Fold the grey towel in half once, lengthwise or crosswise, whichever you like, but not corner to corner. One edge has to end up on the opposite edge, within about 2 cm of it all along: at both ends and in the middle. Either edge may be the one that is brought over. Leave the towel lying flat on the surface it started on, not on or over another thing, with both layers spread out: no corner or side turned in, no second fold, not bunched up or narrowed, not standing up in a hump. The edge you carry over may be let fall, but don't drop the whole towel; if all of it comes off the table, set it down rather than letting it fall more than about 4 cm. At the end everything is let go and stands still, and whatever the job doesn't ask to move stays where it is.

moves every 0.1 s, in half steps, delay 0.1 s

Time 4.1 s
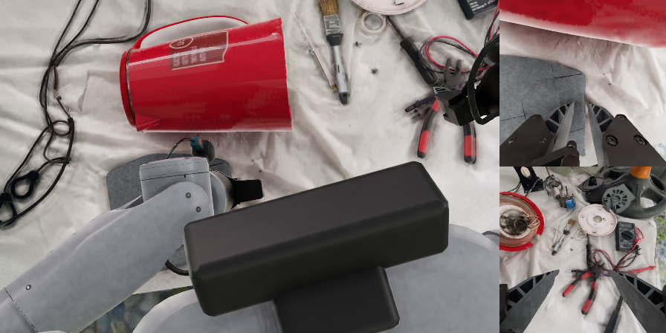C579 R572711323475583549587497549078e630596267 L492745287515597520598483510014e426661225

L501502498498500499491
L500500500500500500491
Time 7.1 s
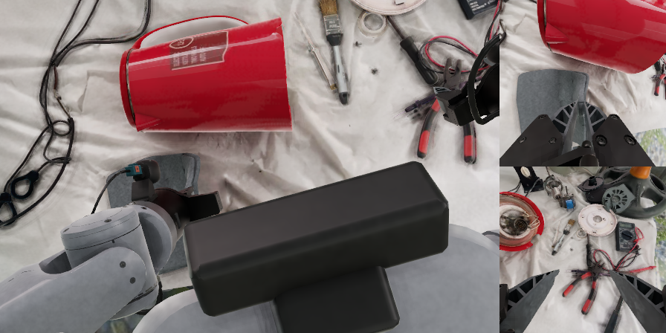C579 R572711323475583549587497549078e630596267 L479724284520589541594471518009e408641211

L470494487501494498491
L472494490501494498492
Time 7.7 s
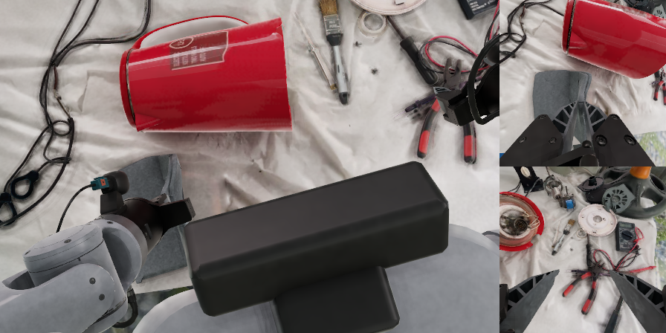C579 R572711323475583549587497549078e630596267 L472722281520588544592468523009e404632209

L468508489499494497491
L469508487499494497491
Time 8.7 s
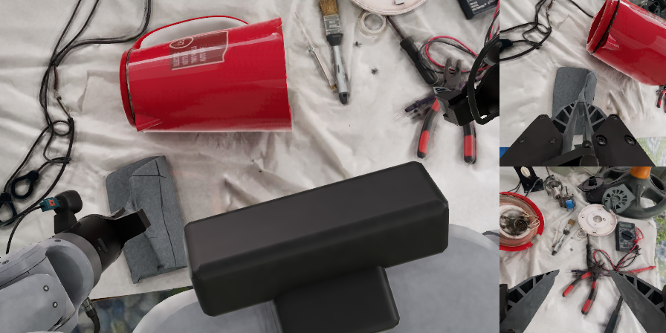C579 R572711323475583549587497549078e630596267 L460728277522587544586461532009e400621208

L481516493497496497491
L475520493497494497491
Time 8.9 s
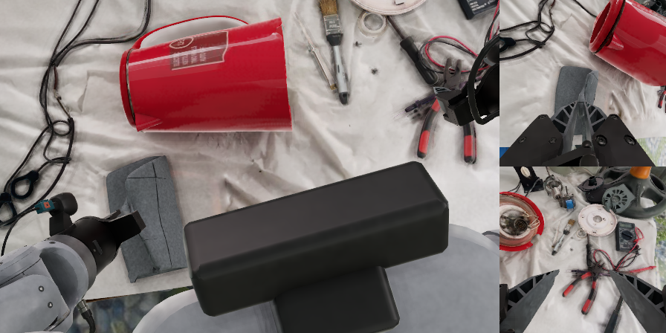C579 R572711323475583549587497549078e630596267 L458729277523587544586461533009e400621208

L477520494498496495491
L475522491497496497491
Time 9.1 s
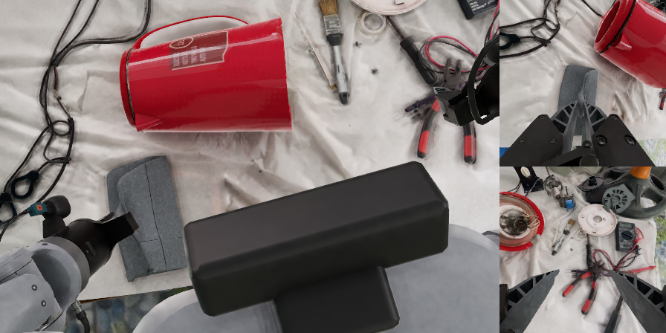C579 R572711323475583549587497549078e630596267 L456731276524587544584459535009e400621208

L475522491497496497491
L479524493495496496491
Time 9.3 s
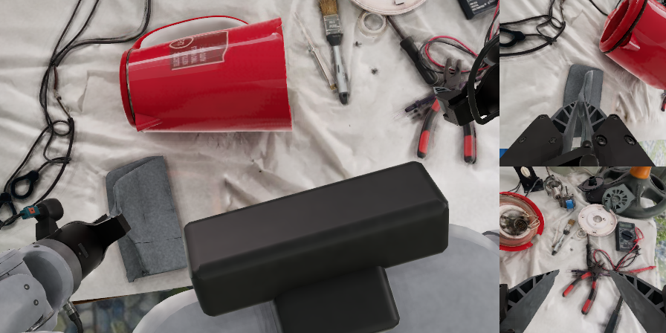C579 R572711323475583549587497549078e630596267 L453733275525587543583458537009e400621207

L481524493495498496491
L488516498
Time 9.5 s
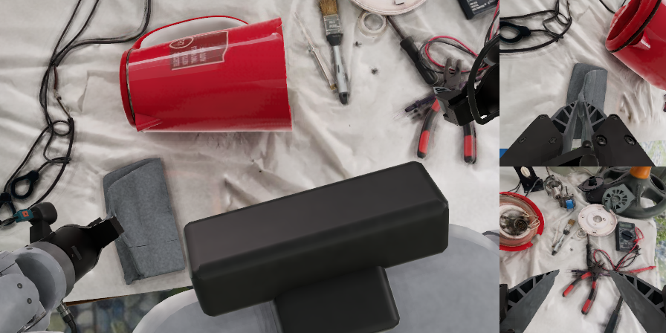C579 R572711323475583549587497549078e630596267 L451736274526587542582457538009e400621207

L487518500496498499491
L488522498494496498491
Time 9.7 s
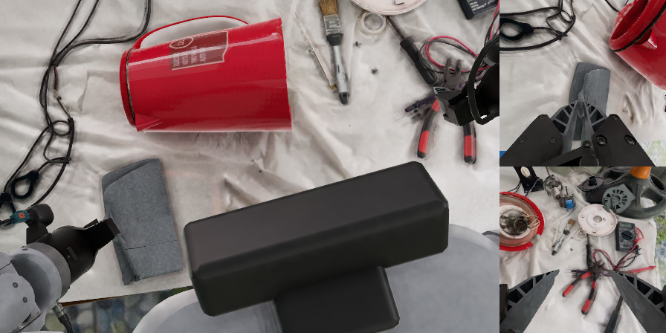C579 R572711323475583549587497549078e630596267 L450737274526587541582458539009e400622207

L491516501
L494508500500500500514
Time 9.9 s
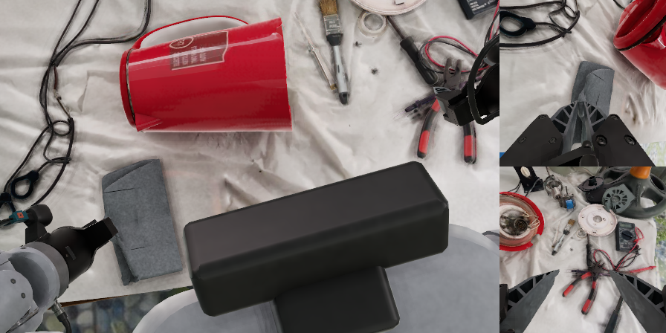C579 R572711323475583549587497549078e630596267 L450739274527588540581457540009e400623207

L496504501500500500511
L496502501500500500508
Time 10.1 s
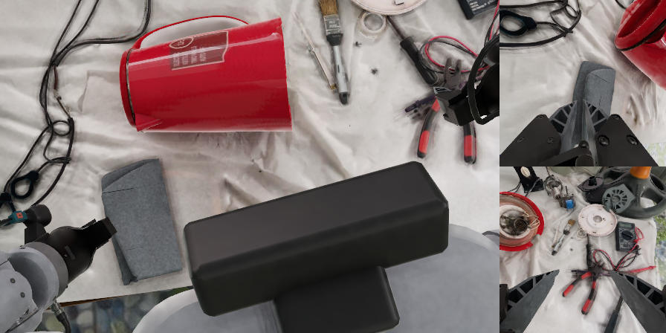C579 R572711323475583549587497549078e630596267 L449740274526588540581457540015e400623207

hold
hold
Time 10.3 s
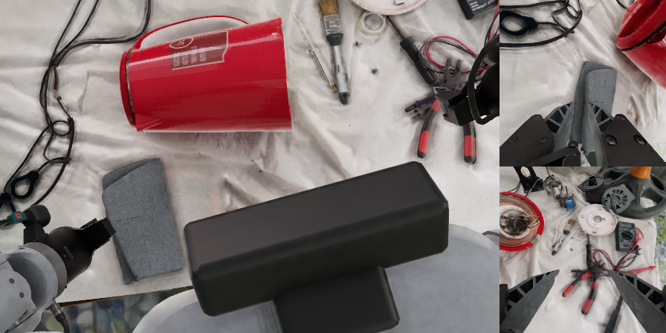C579 R572711323475583549587497549078e630596267 L449740274526588540581457540019e400623207

hold
L491496495500500500510
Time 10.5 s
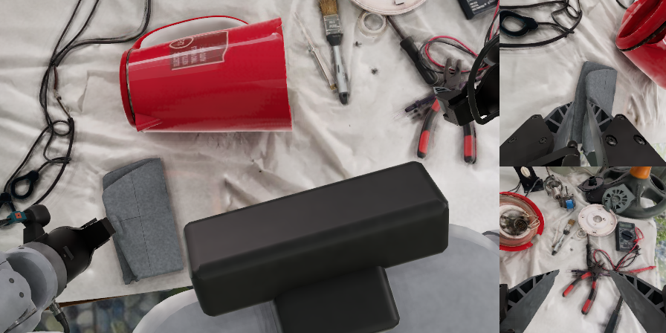C579 R572711323475583549587497549078e630596267 L449740274526588540581457540019e400623207

L480492491500500500510
L482492490500500500506
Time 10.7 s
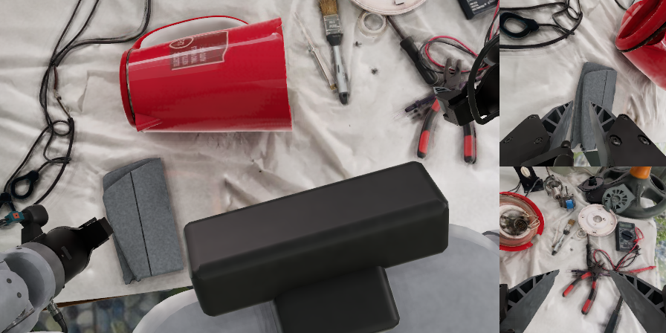C579 R572711323475583549587497549078e630596267 L447739273527588540581457540028e400621208

L485488488500500500516
L488482487500500500516
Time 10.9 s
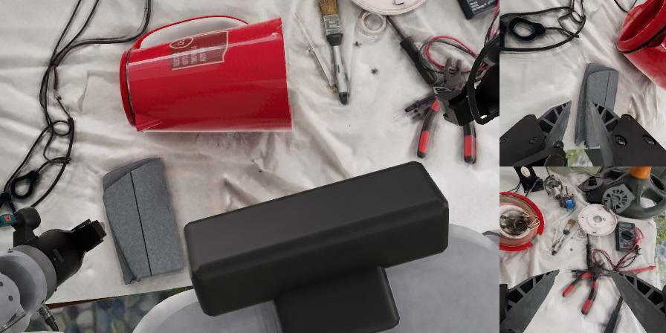C579 R572711323475583549587497549078e630596267 L446738272527587540581457540036e399619208

L484478486497500501509
L484478486
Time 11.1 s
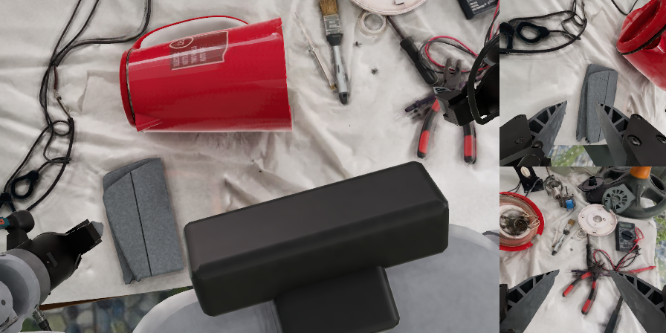C579 R572711323475583549587497549078e630596267 L445736271527588540581457540043e399617208

L489484490
L493482491500500500534
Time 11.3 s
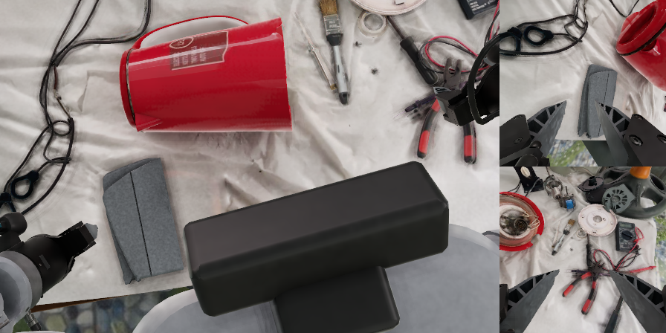C579 R572711323475583549587497549078e630596267 L443734270526588540581457541044e398613208

L494476494500500500534
L492472493500500500520
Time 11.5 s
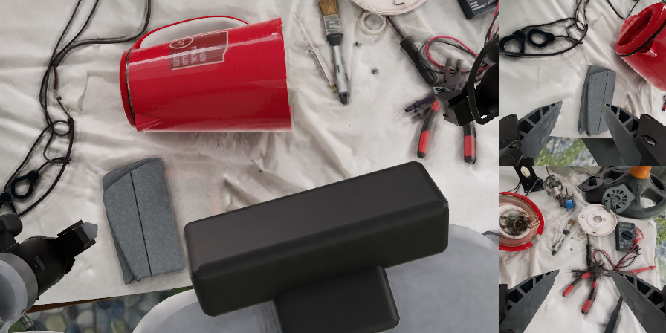C579 R572711323475583549587497549078e630596267 L442732270526588540581457541066e397611209

L494472494
L493472491
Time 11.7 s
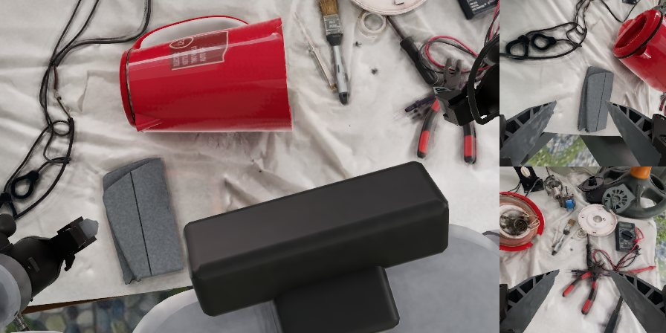C579 R572711323475583549587497549078e630596267 L441728270527588540581457541077e397606209

L493472491
L493476491
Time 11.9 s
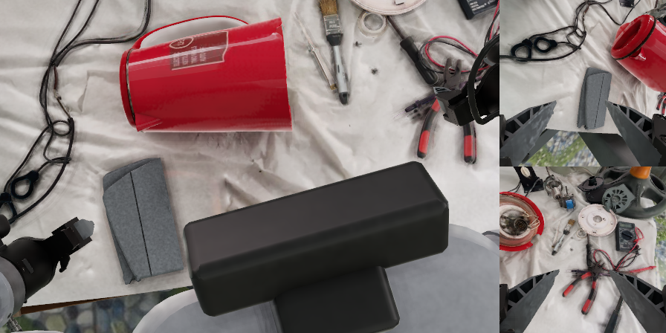C579 R572711323475583549587497549078e630596267 L441725269527588540580457541077e396603210

L498488495
L499496496
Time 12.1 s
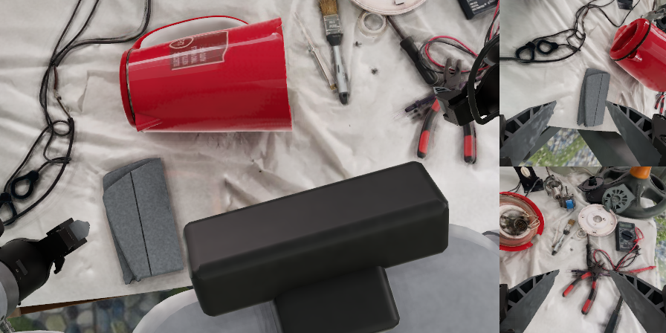C579 R572711323475583549587497549078e630596267 L440724269527588540581457541077e396601211

hold
hold
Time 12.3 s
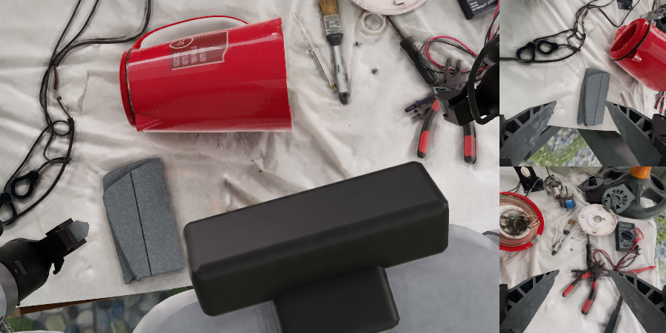C579 R572711323475583549587497549078e630596267 L440724268526588540581457541077e396600211

hold
hold
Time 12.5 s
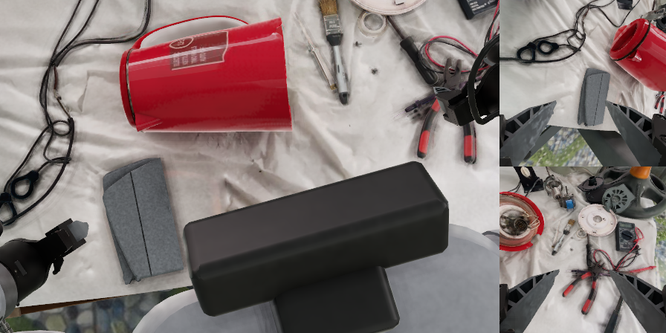C579 R572711323475583549587497549078e630596267 L440724268526588540581457541077e396600211

hold
hold
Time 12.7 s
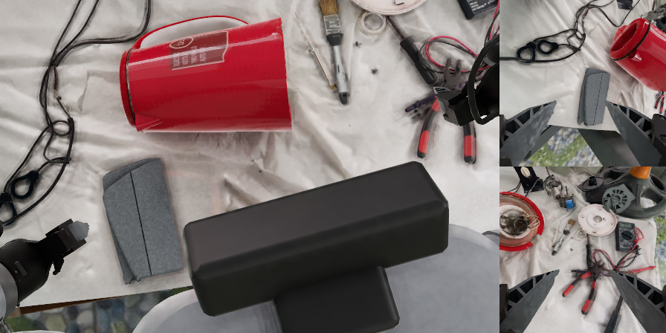C579 R572711323475583549587497549078e630596267 L440724268527588540581457541077e396600211

hold
hold
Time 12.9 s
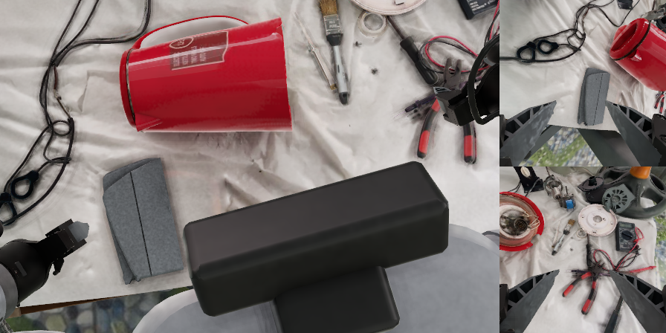C579 R572711323475583549587497549078e630596267 L440724268527588540581457541077e396600211

hold
hold
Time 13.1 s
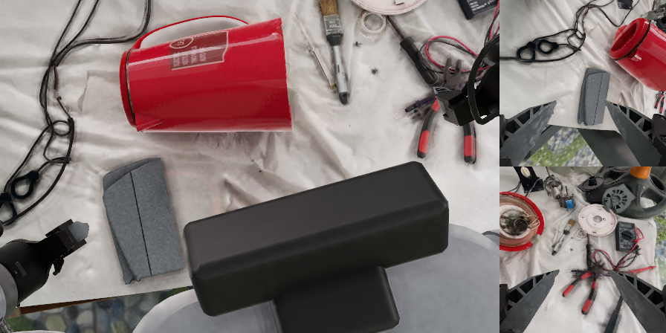C579 R572711323475583549587497549078e630596267 L440724268527588540581457541077e396600211

hold
hold
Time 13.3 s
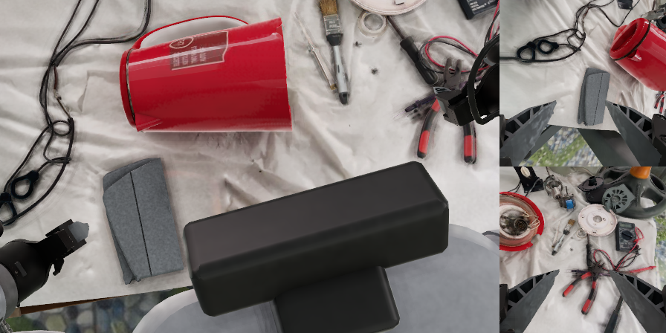C579 R572711323475583549587497549078e630596267 L440724268527588540581457541077e396600211

hold
hold
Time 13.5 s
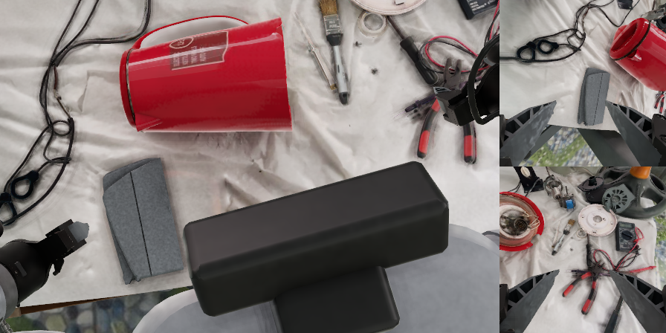C579 R572711323475583549587497549078e630596267 L440724268527588540581457541077e396600211

done
